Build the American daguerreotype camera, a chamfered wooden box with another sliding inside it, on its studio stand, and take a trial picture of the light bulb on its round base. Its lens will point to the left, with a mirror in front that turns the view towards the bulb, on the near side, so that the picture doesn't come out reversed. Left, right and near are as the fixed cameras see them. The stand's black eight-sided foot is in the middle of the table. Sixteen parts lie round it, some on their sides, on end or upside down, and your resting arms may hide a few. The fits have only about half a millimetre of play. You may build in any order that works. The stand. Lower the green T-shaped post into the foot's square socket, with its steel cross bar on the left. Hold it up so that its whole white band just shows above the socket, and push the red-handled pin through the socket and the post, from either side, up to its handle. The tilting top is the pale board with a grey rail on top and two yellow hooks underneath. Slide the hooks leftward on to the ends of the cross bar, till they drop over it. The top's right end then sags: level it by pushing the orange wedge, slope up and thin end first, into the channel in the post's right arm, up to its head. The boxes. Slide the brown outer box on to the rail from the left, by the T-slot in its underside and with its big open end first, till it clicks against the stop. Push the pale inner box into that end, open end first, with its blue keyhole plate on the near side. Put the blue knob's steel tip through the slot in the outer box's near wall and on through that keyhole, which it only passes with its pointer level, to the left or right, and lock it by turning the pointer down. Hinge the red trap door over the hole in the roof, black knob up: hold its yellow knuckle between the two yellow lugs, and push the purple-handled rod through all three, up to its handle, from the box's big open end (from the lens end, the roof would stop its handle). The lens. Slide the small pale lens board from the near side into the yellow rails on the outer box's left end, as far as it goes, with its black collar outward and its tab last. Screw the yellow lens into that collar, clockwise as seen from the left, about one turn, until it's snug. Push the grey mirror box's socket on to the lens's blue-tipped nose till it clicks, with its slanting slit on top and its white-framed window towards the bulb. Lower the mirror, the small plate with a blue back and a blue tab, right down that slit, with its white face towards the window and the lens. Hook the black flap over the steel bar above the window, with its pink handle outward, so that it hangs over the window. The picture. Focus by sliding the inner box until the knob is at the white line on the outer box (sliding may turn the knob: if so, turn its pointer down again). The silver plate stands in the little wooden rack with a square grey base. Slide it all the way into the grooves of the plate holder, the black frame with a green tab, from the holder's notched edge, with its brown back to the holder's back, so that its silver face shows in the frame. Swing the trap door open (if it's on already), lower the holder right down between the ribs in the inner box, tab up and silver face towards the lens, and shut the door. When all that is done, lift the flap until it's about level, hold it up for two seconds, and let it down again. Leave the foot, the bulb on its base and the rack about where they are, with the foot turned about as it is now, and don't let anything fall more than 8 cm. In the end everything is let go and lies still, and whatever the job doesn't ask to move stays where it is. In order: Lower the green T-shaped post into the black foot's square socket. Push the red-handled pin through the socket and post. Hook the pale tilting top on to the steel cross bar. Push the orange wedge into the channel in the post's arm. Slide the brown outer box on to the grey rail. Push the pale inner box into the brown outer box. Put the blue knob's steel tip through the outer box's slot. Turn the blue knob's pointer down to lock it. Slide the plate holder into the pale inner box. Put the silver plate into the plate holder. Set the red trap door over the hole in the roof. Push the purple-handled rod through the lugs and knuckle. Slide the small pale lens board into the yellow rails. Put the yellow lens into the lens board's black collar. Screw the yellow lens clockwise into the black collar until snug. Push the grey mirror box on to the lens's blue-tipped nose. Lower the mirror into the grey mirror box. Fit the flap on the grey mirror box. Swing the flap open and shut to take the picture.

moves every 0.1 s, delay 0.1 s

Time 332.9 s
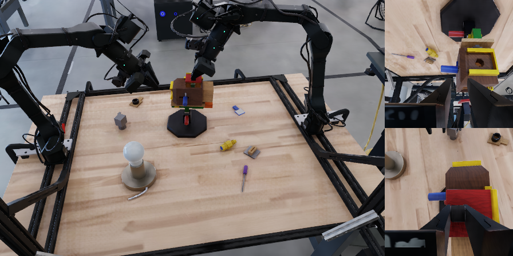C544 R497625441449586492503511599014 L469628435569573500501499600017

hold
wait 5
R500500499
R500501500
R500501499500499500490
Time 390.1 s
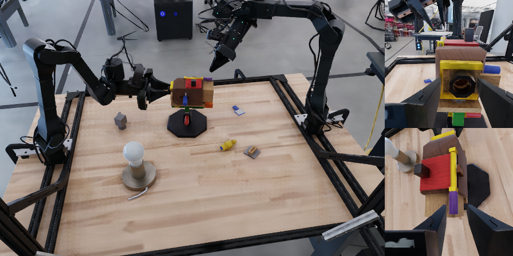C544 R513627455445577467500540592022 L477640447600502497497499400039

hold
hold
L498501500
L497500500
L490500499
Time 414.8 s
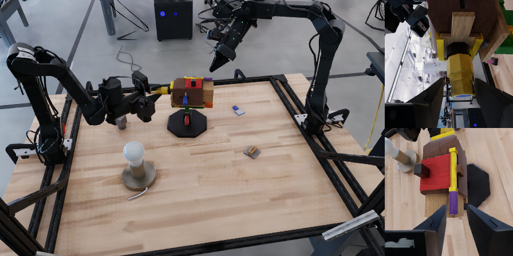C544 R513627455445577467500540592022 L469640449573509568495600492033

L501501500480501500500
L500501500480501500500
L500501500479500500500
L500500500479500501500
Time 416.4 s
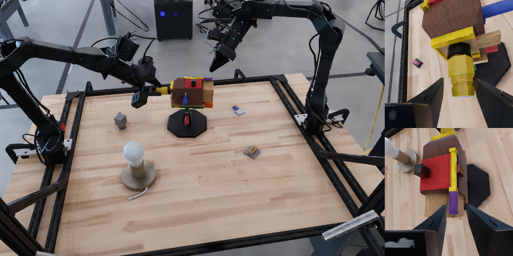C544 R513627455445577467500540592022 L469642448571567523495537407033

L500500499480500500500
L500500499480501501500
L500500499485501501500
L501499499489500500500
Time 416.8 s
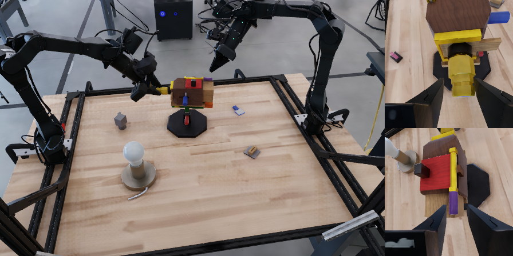C544 R513627455445577467500540592022 L468642448570572502494508400033

L501499499495500500495
L501499499498500499495
L500500500501500499495
L500500501502500500495
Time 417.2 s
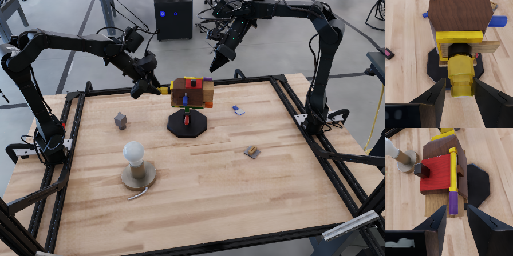C544 R513627455445577467500540592022 L469643447570571499495504400028

L500499501508500500495
L500499501513500499495
L500500502518500499495
L501500502520499499495
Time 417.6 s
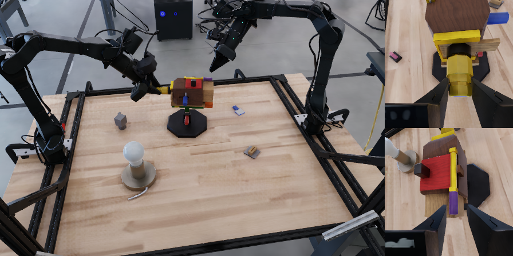C544 R513627455445577467500540592022 L469642447570571508495516401023

L501499501520500499495
L500500502520500500495
L500500502521500500509
L501498501521499499500
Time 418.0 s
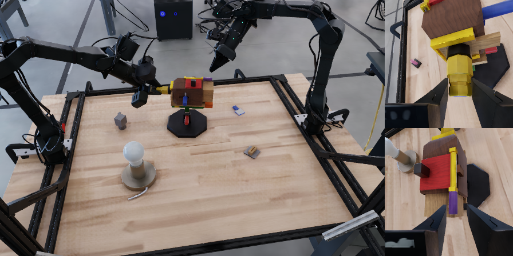C544 R513627455445577467500540592022 L469642448571565526494543410023

L500500501521499499500
L500500501520500499500
L499499502520500499500
L499499501520500499500
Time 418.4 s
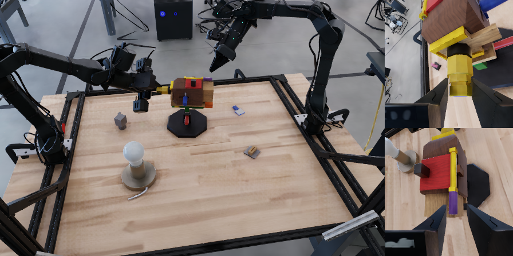C544 R513627455445577467500540592022 L469642448572553545495569428022

L500498501521500499500
L500498502521499499500
L500498502521499499500
L500499501521499500500
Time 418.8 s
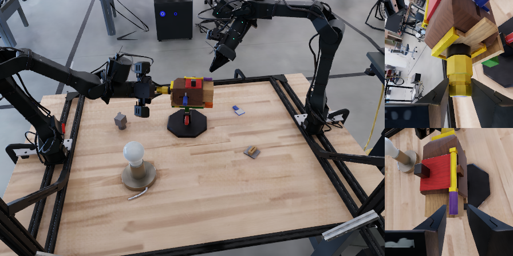C544 R513627455445577467500540592022 L469641449573539557496585448022

L500499501520500499500
L500499500520500499500
L500499500515500500500
L500500500510500500500
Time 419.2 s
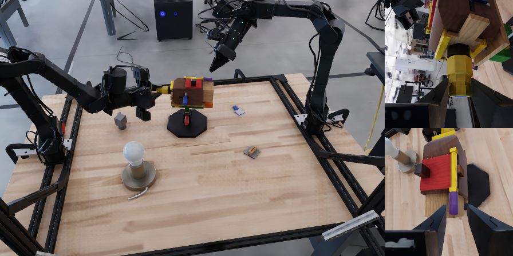C544 R513627455445577467500540592022 L469641449573521565496596473022

L500500500504500500500
hold
hold
hold
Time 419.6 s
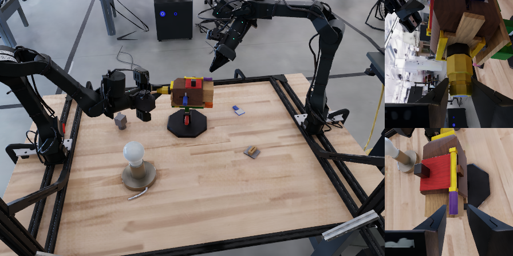C544 R513627455445577467500540592022 L469641449573517566496598479022

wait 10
L500500500503500500500
L500500500506500500500
L500500499512500500500
L500499500516500499500
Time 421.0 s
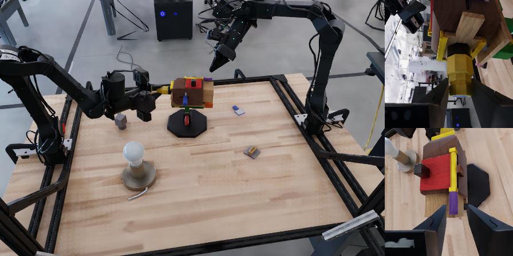C544 R513627455445577467500540592022 L469640449573512567496599487022

L500499500517500499500
L499499500517500500500
L500499499513500500500
L500500499509500500500
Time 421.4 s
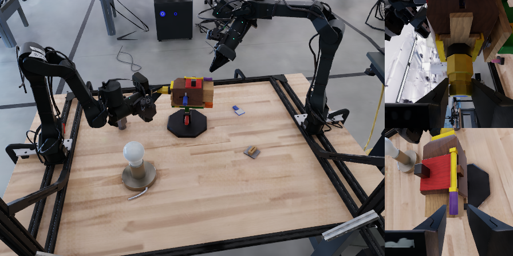C544 R513627455445577467500540592022 L469640449573496568497599510022

L500500500504500500500
hold
hold
hold
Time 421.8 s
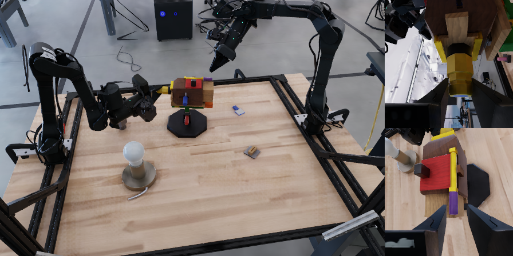C544 R513627455445577467500540592022 L469640449573493568497599513022

hold
L500500500497500500490
L500501500495500500490
L500500501494500500490
L501499500494500500490
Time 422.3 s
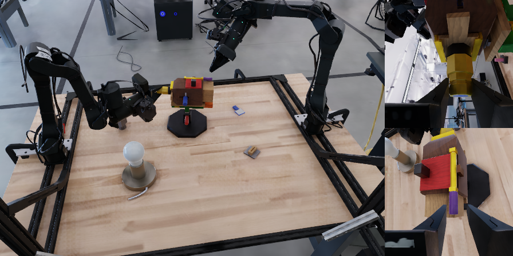C544 R513627455445577467500540592022 L469640449573496568497600509022

L501500500496500500514
L500500500499500500513
L499500500500500500510
hold
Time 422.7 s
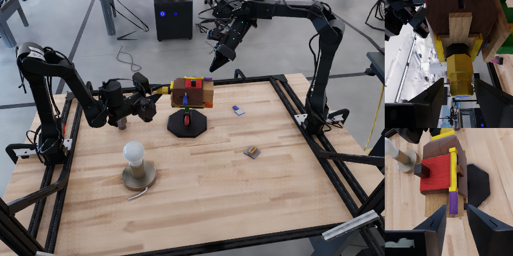C544 R513627455445577467500540592022 L469640449573500568496600504033

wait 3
L499499499
L492501493
L487500488
L479502491497497500500
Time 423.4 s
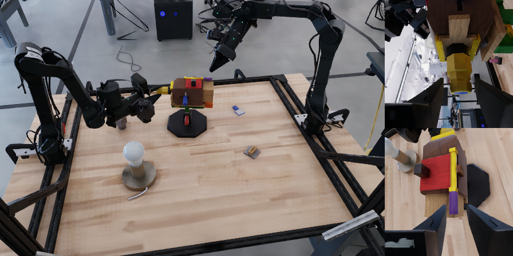C544 R513627455445577467500540592022 L467640447574500568496600504033

L475503496494495499500
L475505506489491498500
L477505514486489497500
L478506516485487497500
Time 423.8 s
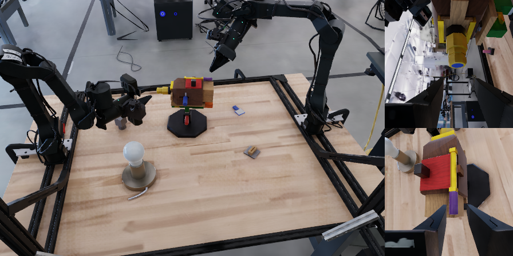C544 R513627455445577467500540592022 L458641447568506573499600494033

L480506514485487497500
L482506512485487497517
L482505511485487497517
L483505509485488497511
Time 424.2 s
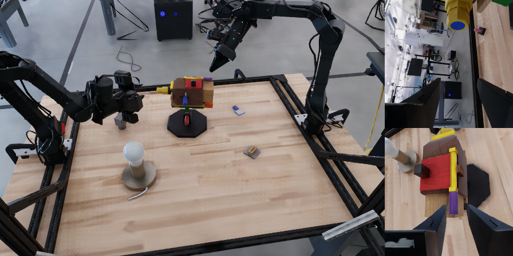C544 R513627455445577467500540592022 L450644453553520582505596474044

L483506509484487497500
L484506507484487497500
L485505506485487497500
L486505505485487496500
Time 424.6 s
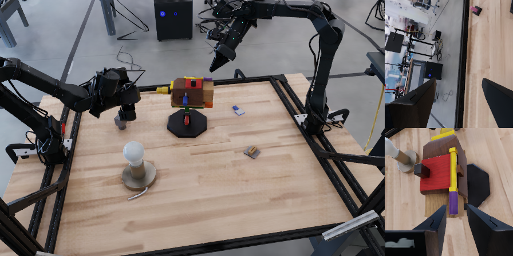C544 R513627455445577467500540592022 L443646456538538585517587454050

L486505504485487497500
L487505503485487497500
L488505502485487496500
L489506501485488496500
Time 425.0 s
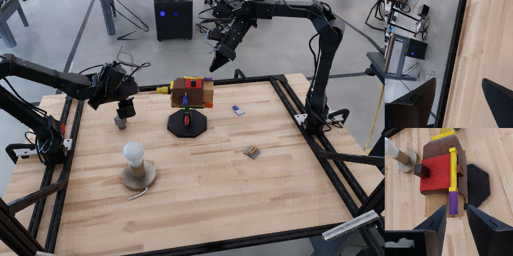C544 R513627455445577467500540592022 L437648457524554581530575441050

L489506500485488497500
L489506500485487497500
L490506499484487497500
L491505498484487497500
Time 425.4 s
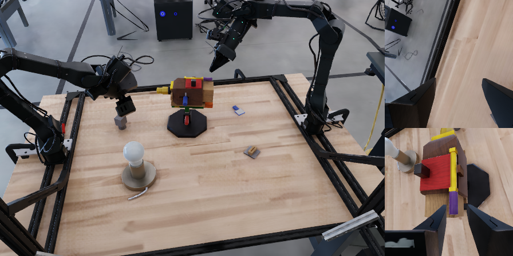C544 R513627455445577467500540592022 L433651457514567573543562434050

L492505496485487497500
L492506495485487497500
L493506495485488496500
L493505494484488496500
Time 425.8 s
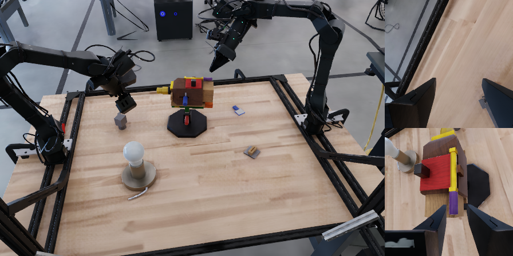C544 R513627455445577467500540592022 L429653455504582557559544432050

L494505493485487497500
L495506492485487497500
L495506491485487497500
L496505490484487497500
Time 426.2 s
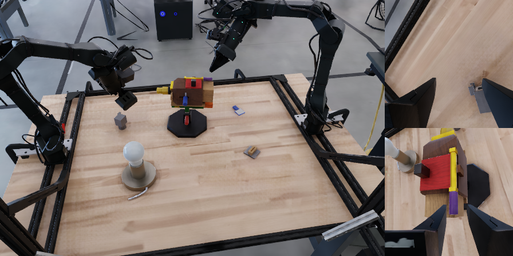C544 R513627455445577467500540592022 L427655453500591541571529436050

L498505489484487497500
L498505487484488497500
L499505486485488497500
L501504486487490497500
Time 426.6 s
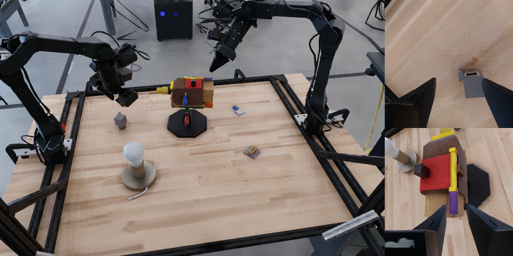C544 R513627455445577467500540592022 L426657448498598520583513445050

L502503489491492498500
L502502491493494498500
L502501493495495499500
L501501495496496499500
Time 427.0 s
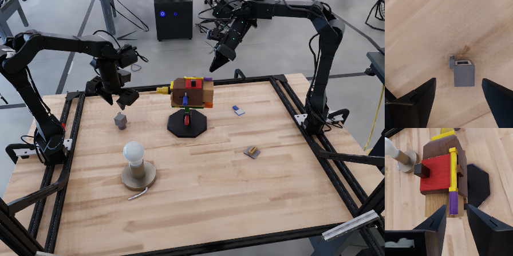C544 R513627455445577467500540592022 L427658443499600507589504454050

L501501496497497499500
L502501495497498499500
L502501494497498500500
L502501495497498500500
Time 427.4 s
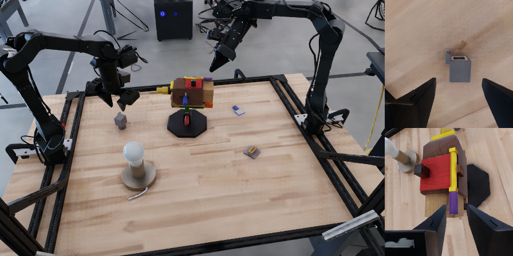C544 R513627455445577467500540592022 L427659441499600503590502457050

L501501498
hold
hold
hold
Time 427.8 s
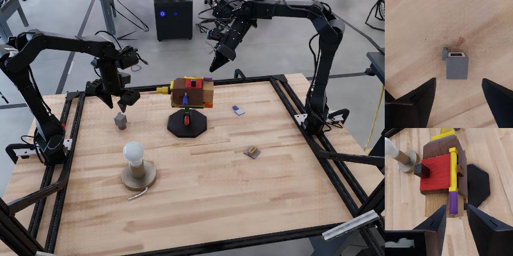C544 R513627455445577467500540592022 L427659440500600501591501458050

hold
L500504500
L500508500
L500517500
L500521500
L500517500
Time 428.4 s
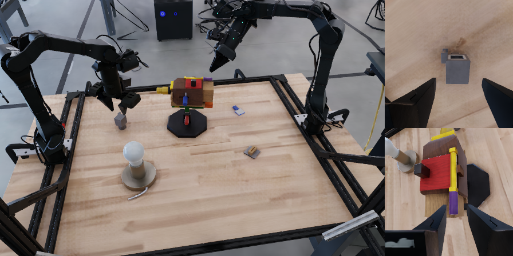C544 R513627455445577467500540592022 L427665440500600501591501458050

L500513500
L500512500500499500500
L500512500
L500510500
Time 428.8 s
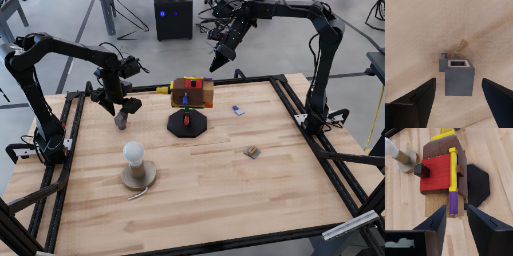C544 R513627455445577467500540592022 L427669440500600501591501459050

L500506500
L500505499
L500505500
L500505500
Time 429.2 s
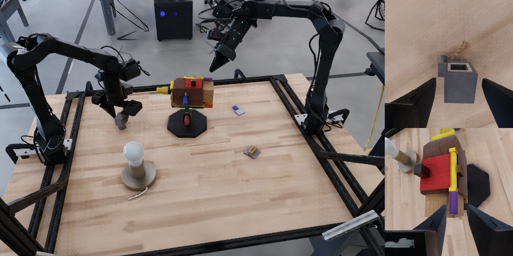C544 R513627455445577467500540592022 L428672441500600501591501459050

L500505500
L500505500
L500504500500500500460
L499503499500500500460
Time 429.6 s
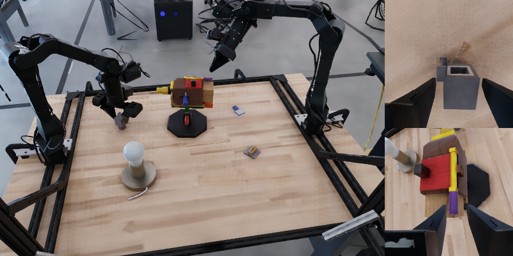C544 R513627455445577467500540592022 L428673441500600501591501459038

L499502499500500500462
L499502499500500500470
L499501499499500500470
L499501499499500500470
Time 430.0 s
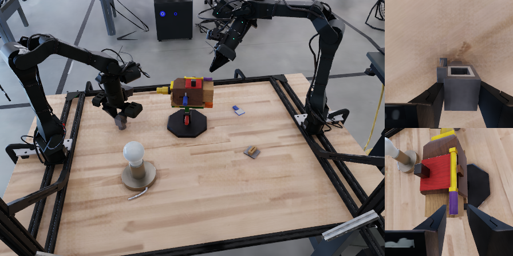C544 R513627455445577467500540592022 L428673441500600501591500459031

hold
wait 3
L499496500
L499491499
L500484500501501500490
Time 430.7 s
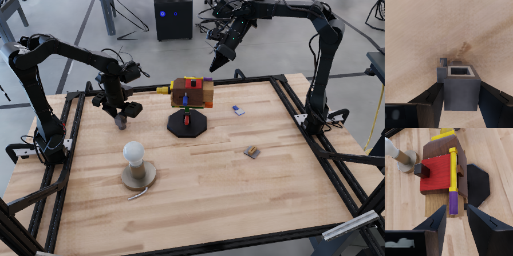C544 R513627455445577467500540592022 L427672441500600500592500460031

L501478500503503499490
L503482501508507499490
L504487502511511498490
L505492503513513498490
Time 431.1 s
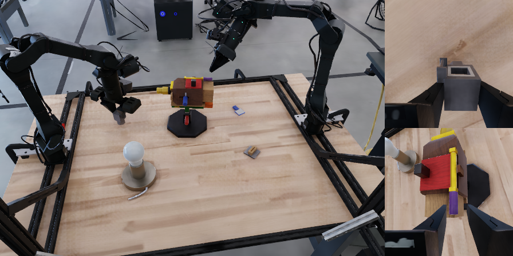C544 R513627455445577467500540592022 L428666441502600509588503452031

L505492504515513497490
L506493503515514497490
L506493503515514497490
L505494503514514498490
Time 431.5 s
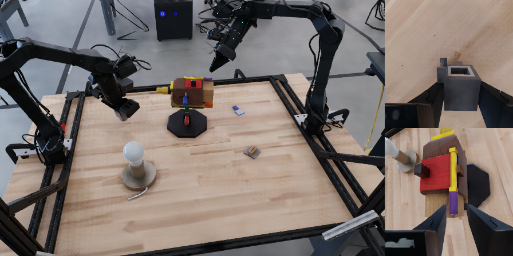C544 R513627455445577467500540592022 L430663442509596526577510437031

L505494503514514498490
L506493503514514497490
L505493503515514497490
L505493502515514497490
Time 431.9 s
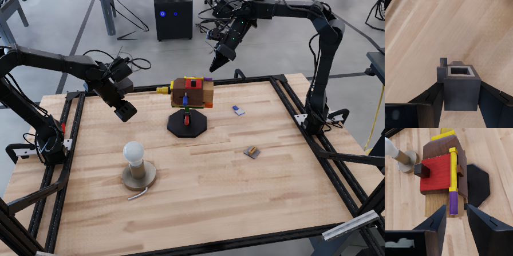C544 R513627455445577467500540592022 L432662443518590540566519427031

L505493502515514498490
L506493502515514498490
L505493503514513497490
L506493503514514497490
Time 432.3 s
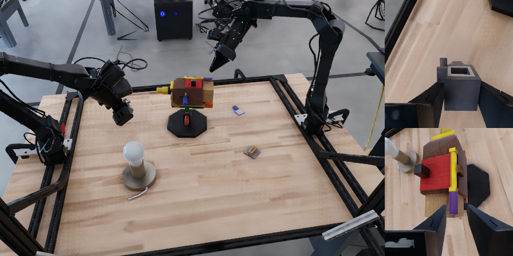C544 R513627455445577467500540592022 L435659444532578553550534420031

L506492503515514497490
L506493501515514497490
L505493501515514497490
L505493502514514498490
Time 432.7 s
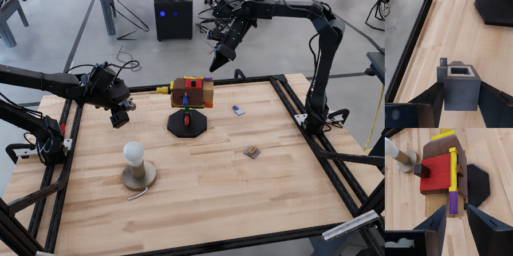C544 R513627455445577467500540592022 L436657445544567560538547420031

L506491502514514498490
L506492502515513497490
L506493501515514497490
L506492501515514497490
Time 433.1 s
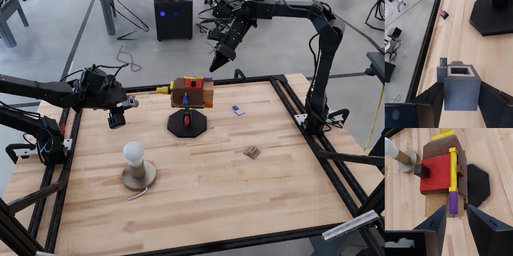C544 R513627455445577467500540592022 L439654446559552562523562425031

L506491501514514497490
L506493501514514498490
L506491501515514497490
L505492500515514497490
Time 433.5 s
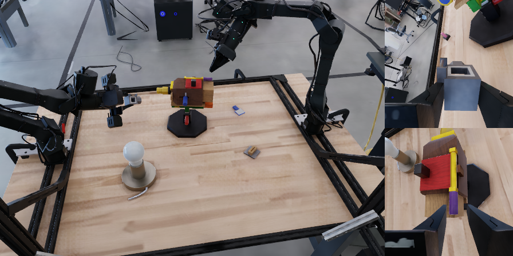C544 R513627455445577467500540592022 L442651447573538557511575435031

L505493501515514498490
L505493501515514498490
L505494500514514498490
L506493500515514498490
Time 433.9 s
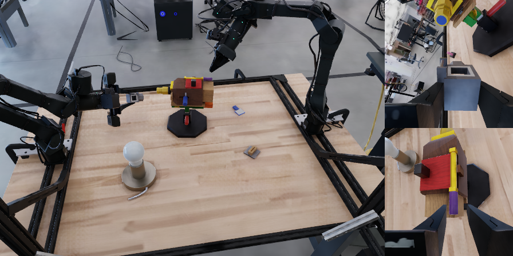C544 R513627455445577467500540592022 L443649447583527549504585447031

L505493500515514498490
L505493501514514497490
L505494501514514497490
L505492500515514497490
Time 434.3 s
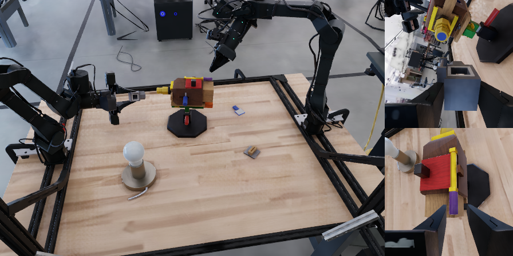C544 R513627455445577467500540592022 L446646448593514534498594466031

L505492500516514498490
L505493501515514498490
L505493501515514498490
L504494500515514498490
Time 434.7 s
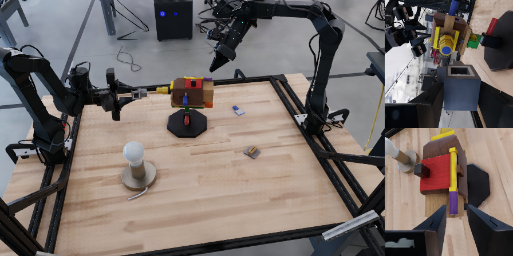C544 R513627455445577467500540592022 L448644448598506519497599484031

L505494500515514497490
L507494500513513497490
L508494500512511498490
L510496500508507499490
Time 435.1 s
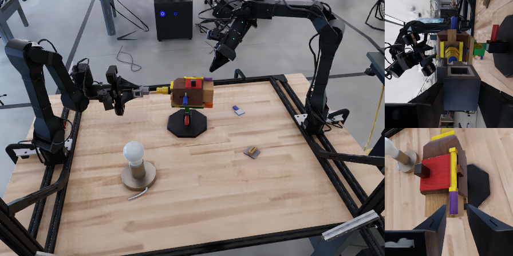C544 R513627455445577467500540592022 L450642448600500502500600502031

L510498500503503500490
L509498500
L506498500501500499490
L505498500
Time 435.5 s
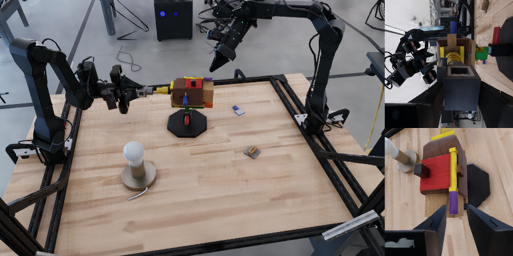C544 R513627455445577467500540592022 L454641448600500497500600506031

L504499500
L504499500
L505499500
L505499500
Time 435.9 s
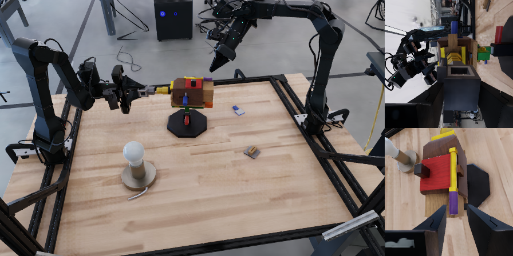C544 R513627455445577467500540592022 L455641448600500497501600507031

L503499500
hold
hold
hold
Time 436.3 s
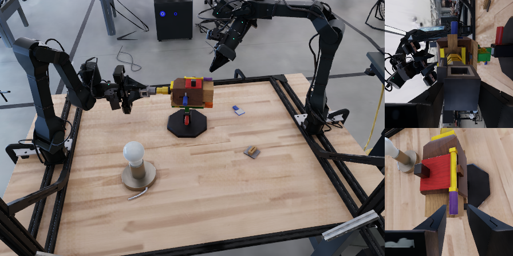C544 R513627455445577467500540592022 L456641448600499497501600507031

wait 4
L500500500499501500490
L500500501
L502500500498501499490
L502501500497501499490
L503500500
L505500500
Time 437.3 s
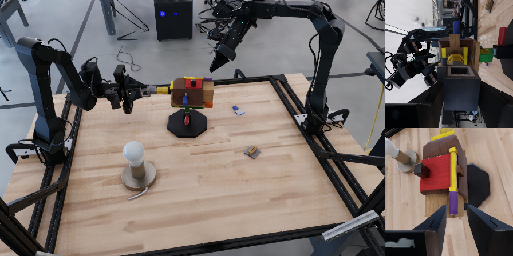C544 R513627455445577467500540592022 L457641448600498496502600504031

L503500500
L503500500
L504500500
L504500500
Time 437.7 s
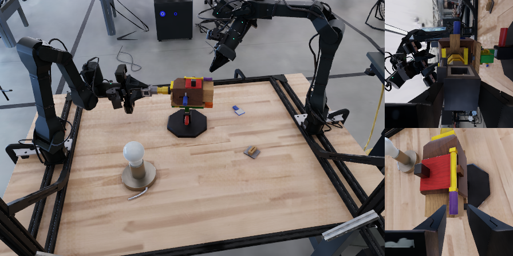C544 R513627455445577467500540592022 L458641448600498496502600504031

L502500499
hold
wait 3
L502501500500500500507
L503500500
